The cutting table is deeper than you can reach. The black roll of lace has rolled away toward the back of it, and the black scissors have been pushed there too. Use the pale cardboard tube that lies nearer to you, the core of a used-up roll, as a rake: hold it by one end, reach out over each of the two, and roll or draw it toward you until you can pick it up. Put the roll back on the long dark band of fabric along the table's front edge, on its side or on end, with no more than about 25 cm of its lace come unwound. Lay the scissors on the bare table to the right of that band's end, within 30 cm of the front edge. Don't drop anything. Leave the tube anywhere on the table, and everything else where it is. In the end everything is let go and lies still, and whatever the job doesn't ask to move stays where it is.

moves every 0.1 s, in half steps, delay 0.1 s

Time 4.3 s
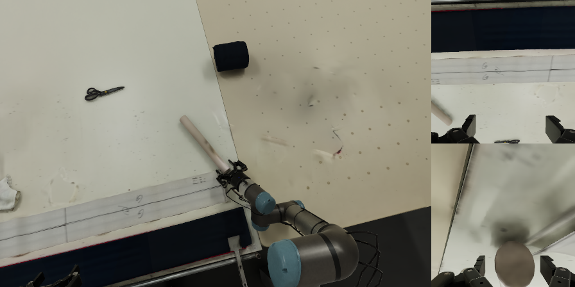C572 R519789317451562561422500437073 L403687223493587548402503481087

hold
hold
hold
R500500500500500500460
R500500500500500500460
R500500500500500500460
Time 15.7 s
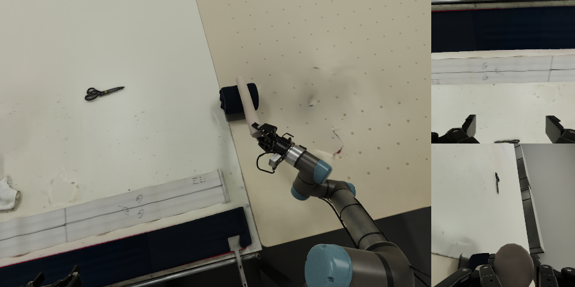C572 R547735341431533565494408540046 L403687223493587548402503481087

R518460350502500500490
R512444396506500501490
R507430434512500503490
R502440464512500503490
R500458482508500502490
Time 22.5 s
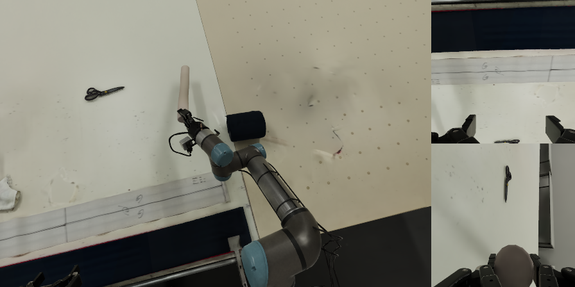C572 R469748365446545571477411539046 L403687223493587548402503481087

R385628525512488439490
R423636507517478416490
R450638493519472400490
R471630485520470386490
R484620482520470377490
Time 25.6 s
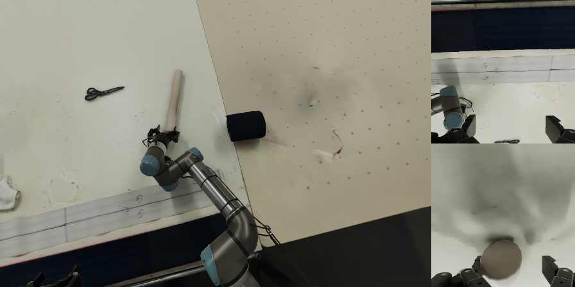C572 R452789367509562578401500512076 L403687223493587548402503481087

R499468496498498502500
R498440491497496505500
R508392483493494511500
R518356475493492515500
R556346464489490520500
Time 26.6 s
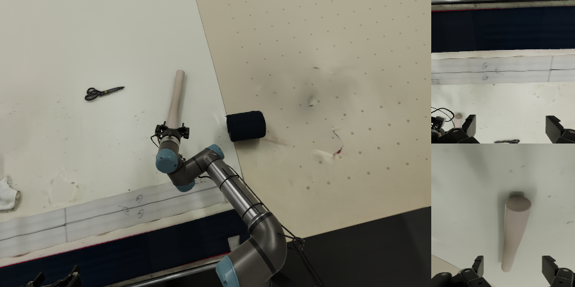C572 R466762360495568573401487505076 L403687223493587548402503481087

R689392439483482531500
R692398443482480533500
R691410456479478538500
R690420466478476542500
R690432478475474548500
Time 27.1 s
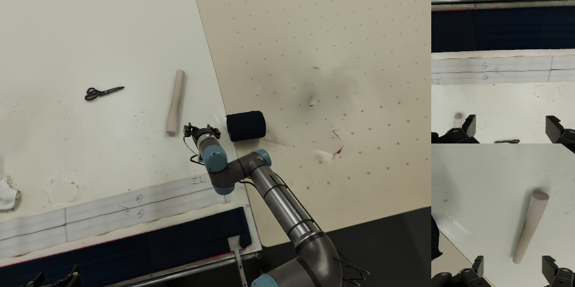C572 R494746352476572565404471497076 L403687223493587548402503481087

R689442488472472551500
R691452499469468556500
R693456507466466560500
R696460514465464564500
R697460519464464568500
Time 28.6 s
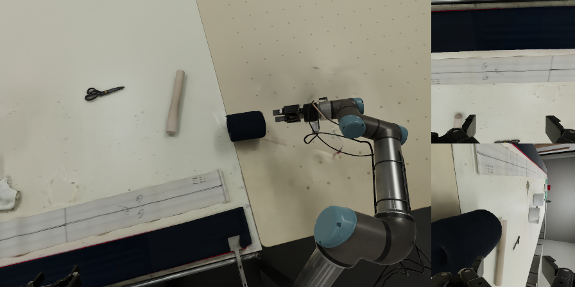C572 R571741360407535503464407496076 L403687223493587548402503481087

R492632535492492519500
R475622527495494511500
R475588519496496507500
R481560510
R488534506
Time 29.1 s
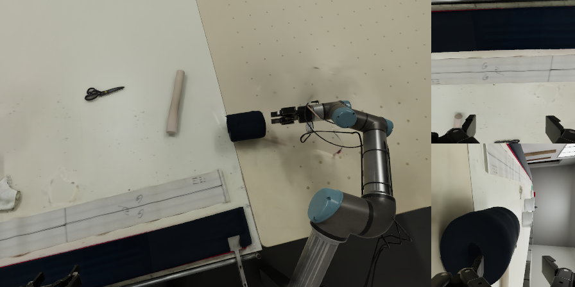C572 R571759365404526497474404499076 L403687223493587548402503481087

R493520503
R496512501
R496508501
R498504502
hold
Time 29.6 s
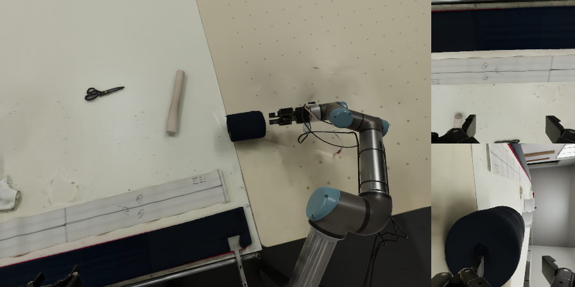C572 R570762366403526496474403499076 L403687223493587548402503481087

hold
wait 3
R482506500
R463514500500502500500
R449520499
R441518499
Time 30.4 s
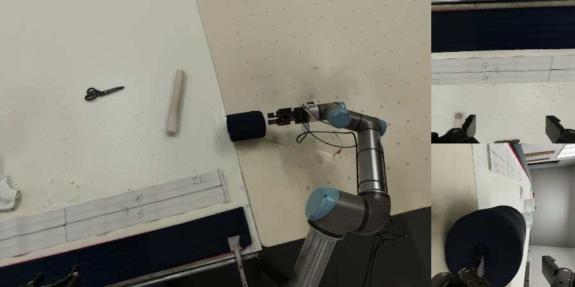C572 R568764366403525496475403499076 L403687223493587548402503481087

R437514498
R435514497
R437512498
R437512498
R453508499
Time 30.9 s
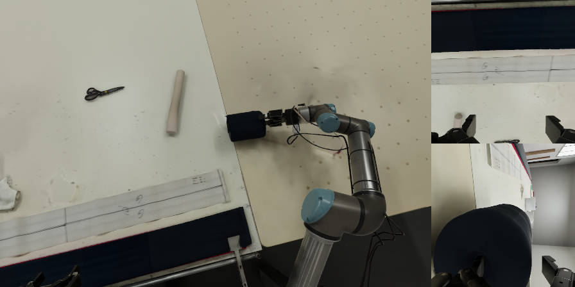C572 R559767366403525497475403499076 L403687223493587548402503481087

R467504499
R482500500
R490496500
R496494499
R498494500
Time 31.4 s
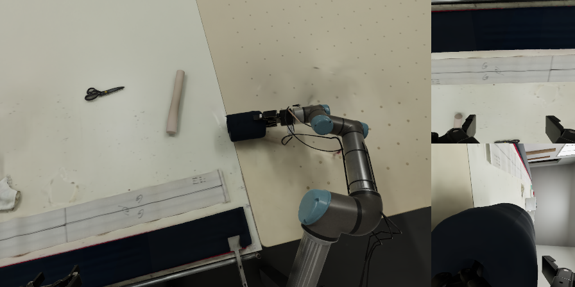C572 R554768366403525497475403499076 L403687223493587548402503481087

R500494500
hold
hold
hold
hold
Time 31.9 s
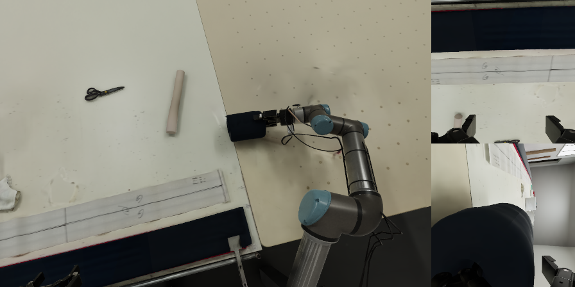C572 R554767365403526497474403499076 L403687223493587548402503481087

hold
hold
R500502500500500500460
R500502500500500500460
R500502500500500500460
hold
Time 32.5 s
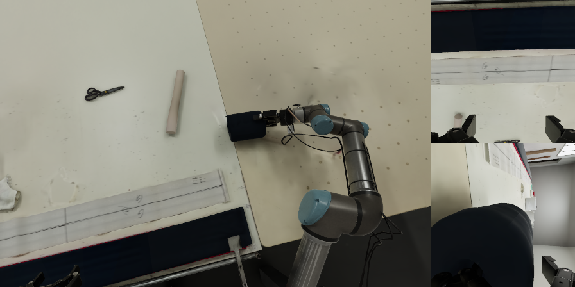C572 R554767365403526497474403499071 L403687223493587548402503481087

R500502500500500500460
R500502500500500500460
R500502500500500500460
R500502500500500500460
hold
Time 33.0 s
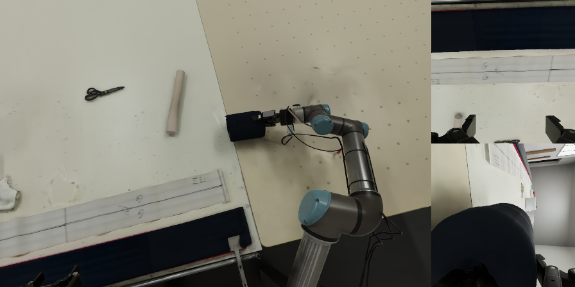C572 R554767366403526497474403499056 L403687223493587548402503481087

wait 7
R503476486499494506490
R504450474500488510490
R504420454498482518490
R505394442499476522490
R493396414499476522460
R481404393499476522460
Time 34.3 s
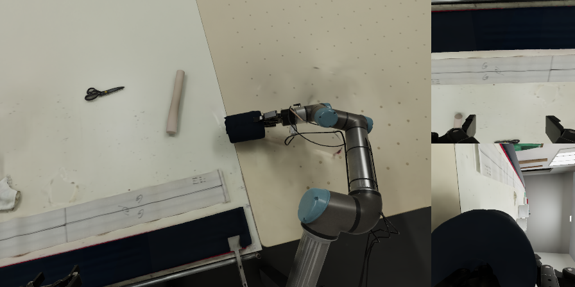C572 R554760361402520490480402499047 L403687223493587548402503481087

R458428361498480518460
R439448336499482512460
R421462318500484508460
R411476305501484506490
R409484298501486506490
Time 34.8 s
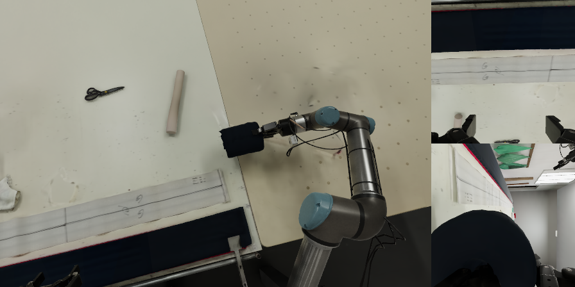C572 R547751340403511480489401498046 L403687223493587548402503481087

R406488294499486506490
R406490294499486506490
R406490294499486504490
R406490294499486504490
R406490294501486504490
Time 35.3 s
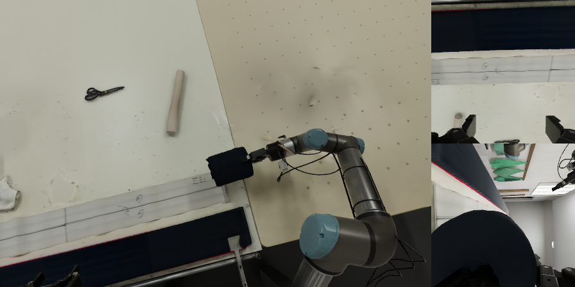C572 R533750310404508472492400499046 L403687223493587548402503481087

R406492294501486504490
R406492294501486506490
R406492294501488506490
R406492294499488506490
R406492294499488504490
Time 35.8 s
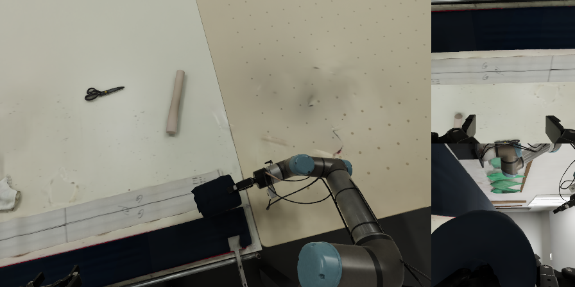C572 R519750279406505466495400499046 L403687223493587548402503481087

R408492294499486504490
R413496308501488504490
R420500322501488504490
R439510363501492504490
R455520399502494502490
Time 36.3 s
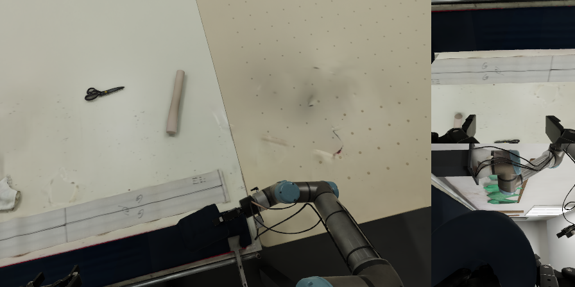C572 R506750249409503460497400499046 L403687223493587548402503481087

R471534438
R484546463
R490554481
R494560490
R497546495
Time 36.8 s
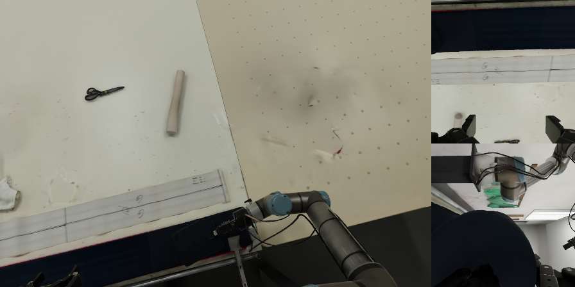C572 R501755239409502458498400499046 L403687223493587548402503481087

R498530498
R498516500
R500508500
hold
hold
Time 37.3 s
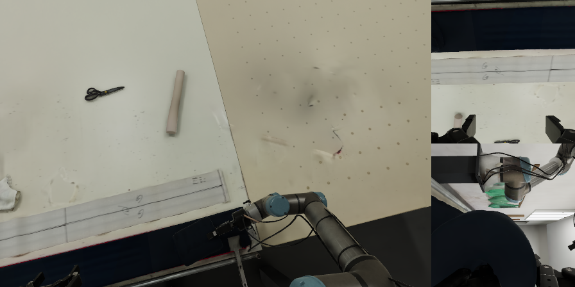C572 R501760239409502458498400499046 L403687223493587548402503481087

hold
R500496500
R500496500
R500496500
hold
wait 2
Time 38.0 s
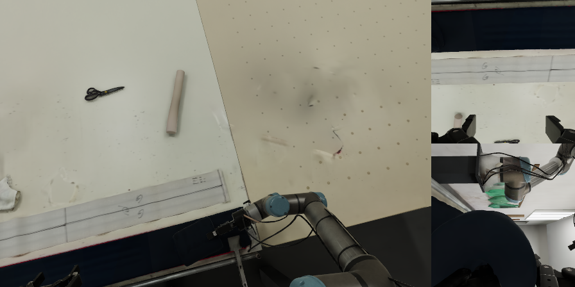C572 R501760239409502458498400499046 L403687223493587548402503481087

R500500502500500500528
R500500502500500500528
R500500502500500500528
R500500500500500500528
R500502500500500500526
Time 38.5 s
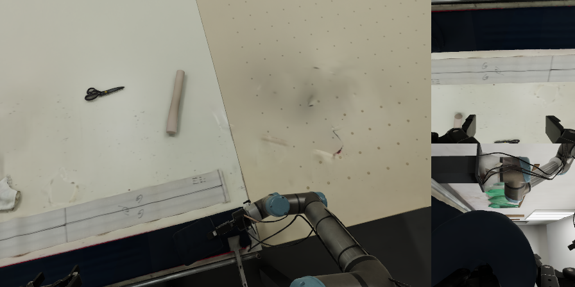C572 R501760239409502458498400499055 L403687223493587548402503481087

R500502498500500500512
hold
hold
hold
hold
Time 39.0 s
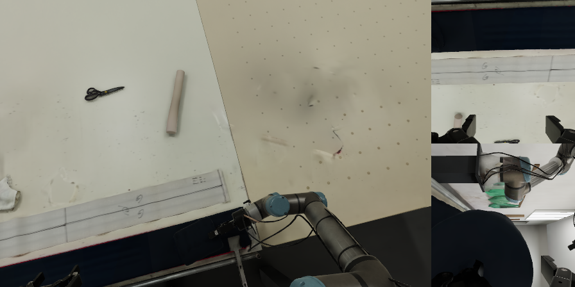C572 R501760239409502458498400499075 L403687223493587548402503481087

hold
hold
hold
hold
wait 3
R525498514 L509514523502502500484
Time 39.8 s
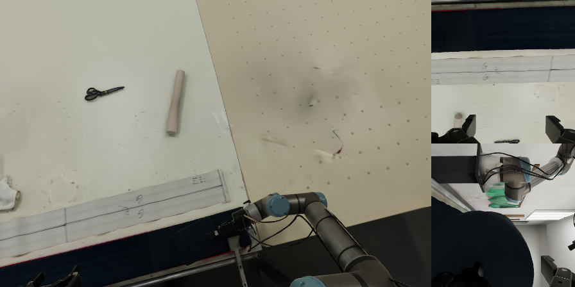C572 R501760239409502458498400499075 L403687223493587548402503481087

R551498526 L518530545504502501484
R585494542 L535558588508506502484
R611492554 L548580622510508500490
R629462563502504492500 L558598649512510501500
R641432567504508484500 L565608663514510501500
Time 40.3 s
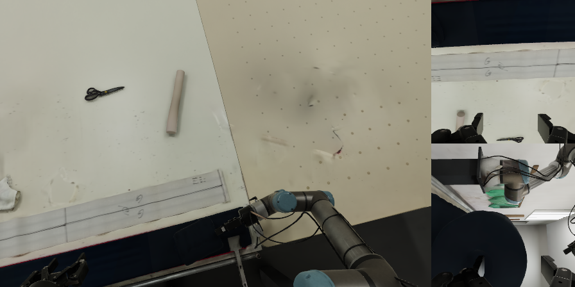C572 R510760243409502458498400499075 L407692232494586551401503483071

R650402569505514477500 L569616672516510502500
R656380571509518469500 L571618674516510502500
R673376570512524458500 L572620677516510502500
R687376570514530448500 L572620677516510502500
R704382569516536438500 L572620677516512502500
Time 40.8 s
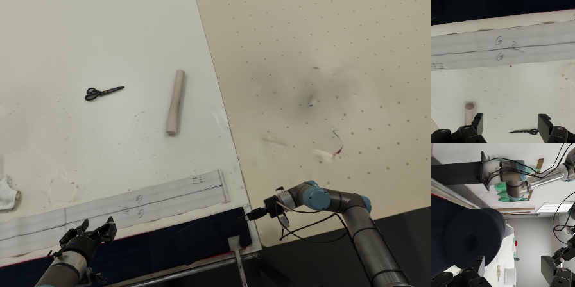C572 R532746254408515464485401496075 L417709258496582558401503489071

R716386568518542430500 L572620677516512502500
R724388568519546426500 L572620679516512502500
R731390567520548422500 L572622679516512502500
R733390566520548421500 L571620681516512502500
R735390566520548421500 L572620679516510502500
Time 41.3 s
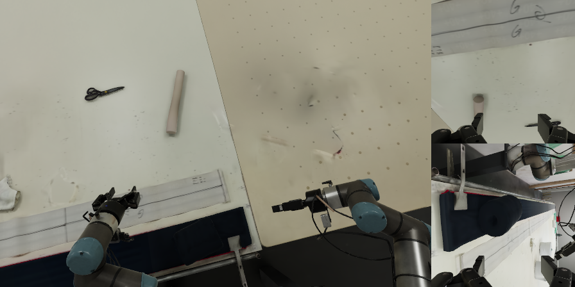C572 R564729264414549486451413494075 L428727285499577564400503495071

R735388566520548421500 L574620679516510502500
R735386566520548421500 L574620679516510502500
R728390563520546422500 L574620679516512504500
R720392561521544427500 L574620679516512504500
R685408551518538439500 L572620679518512504500
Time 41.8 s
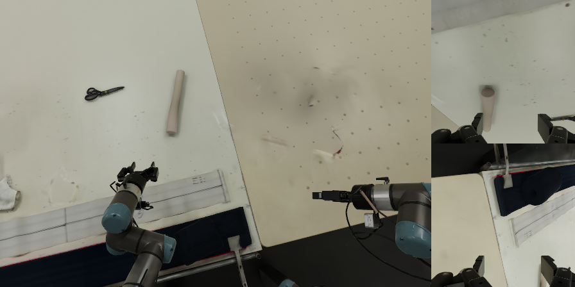C572 R599713274441580511420440502075 L439744312502571570400502501071

R655422542514532450500 L574620679518512502500
R604444528510522467500 L571618674516512502500
R566464517507514479500 L569616672516510502500
R535478510505506489500 L561600647512510501500
R518488504501504494500 L552586623510508500500
